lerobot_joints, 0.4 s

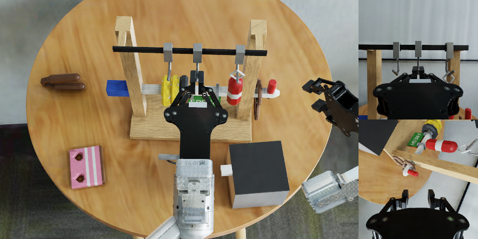R joints 68 65 -85 -104 -24 1 20, 532 -182 191, 67 47 -57, 36 47 81, 32. L joints -16 1 47 -70 6 -23 47, 541 0 228, 95 -2 31, -3 -100 1, 4. Camera 150 3 877, 45 3 -89, 2 -100 -2
{"right_j1.pos": 68.1, "right_j2.pos": 65.0, "right_j3.pos": -85.0, "right_j4.pos": -104.0, "right_j5.pos": -23.7, "right_j6.pos": 1.2, "right_j7.pos": 20.2, "right_grip.pos": 46, "left_j1.pos": -16.3, "left_j2.pos": 0.9, "left_j3.pos": 46.7, "left_j4.pos": -70.1, "left_j5.pos": 5.5, "left_j6.pos": -23.2, "left_j7.pos": 47.1, "left_grip.pos": 5}

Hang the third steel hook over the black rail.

{"right_j1.pos": 68.1, "right_j2.pos": 65.0, "right_j3.pos": -85.0, "right_j4.pos": -104.0, "right_j5.pos": -23.7, "right_j6.pos": 1.2, "right_j7.pos": 20.2, "right_grip.pos": 46, "left_j1.pos": -16.3, "left_j2.pos": 0.9, "left_j3.pos": 47.0, "left_j4.pos": -69.9, "left_j5.pos": 5.6, "left_j6.pos": -23.4, "left_j7.pos": 47.4, "left_grip.pos": 50}
